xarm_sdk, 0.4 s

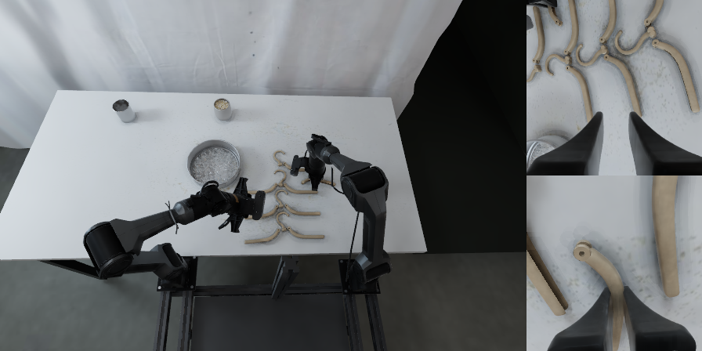R 356 -176 14, -2 -15 -99, 99 -14 0, 12. L 182 70 143, 29 -37 -88, -92 13 -36, 22. Camera -165 25 1021, 47 0 -89, 3 -100 1
right.set_servo_cartesian([355.7, -176.4, 13.7, -180.0, 8.6, 81.8])
right.set_gripper_position(102)
left.set_servo_cartesian([182.1, 69.9, 143.5, -157.8, -17.5, -105.0])
left.set_gripper_position(186)

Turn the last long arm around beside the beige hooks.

right.set_servo_cartesian([362.3, -163.2, 49.2, -181.1, 7.3, 72.7])
right.set_gripper_position(0)
left.set_servo_cartesian([182.1, 69.8, 143.5, -157.8, -17.5, -104.9])
left.set_gripper_position(188)
